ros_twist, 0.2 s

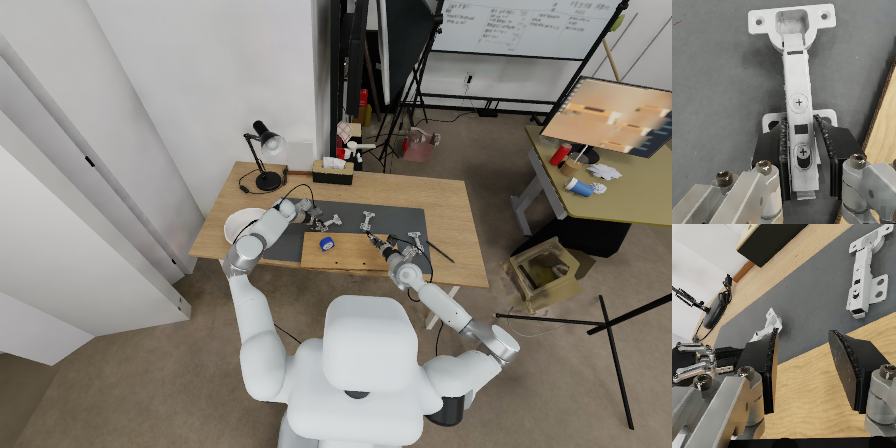R 656 -69 112, 82 48 -32, 11 -68 -72, 34. L 755 157 30, 38 -50 -78, -86 -51 -9, 16. Camera -124 51 1162, 62 3 -79, 7 -100 2

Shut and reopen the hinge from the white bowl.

right_twist: {linear: {x: -0.010, y: -0.257, z: -0.045}, angular: {x: -0.84, y: 0.09, z: 0.11}}
right_gripper: {position: 0.034}
left_twist: {linear: {x: 0.000, y: -0.004, z: -0.022}, angular: {x: 0.00, y: 0.00, z: 0.00}}
left_gripper: {position: 0.000}
